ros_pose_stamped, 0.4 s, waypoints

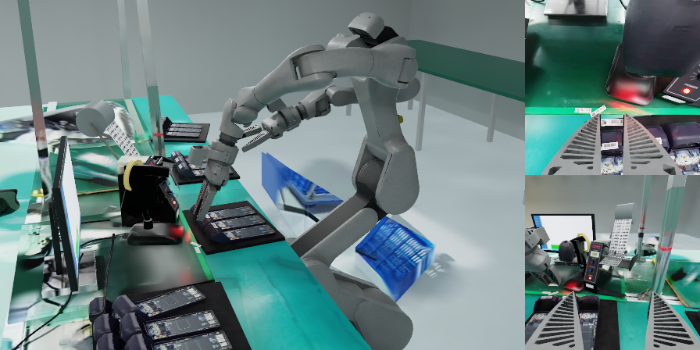R 355 -244 219, 93 4 -36, 4 -100 0, 119. L 564 13 89, 38 -1 -93, -3 -100 0, 37. Camera 960 1691 841, -32 -88 -34, -94 34 0
right_pose: {position: {x: 0.3553, y: -0.2436, z: 0.2193}, orientation: {x: -0.823, y: -0.016, z: -0.567, w: 0.011}}
right_gripper: {position: 0.1187}
left_pose: {position: {x: 0.5643, y: 0.0127, z: 0.0890}, orientation: {x: 0.981, y: -0.016, z: 0.193, w: 0.002}}
left_gripper: {position: 0.0367}

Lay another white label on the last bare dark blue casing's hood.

right_gripper: {position: 0.1185}
left_pose: {position: {x: 0.5371, y: -0.1013, z: 0.0853}, orientation: {x: 0.977, y: -0.017, z: 0.213, w: 0.002}}
left_gripper: {position: 0.0347}
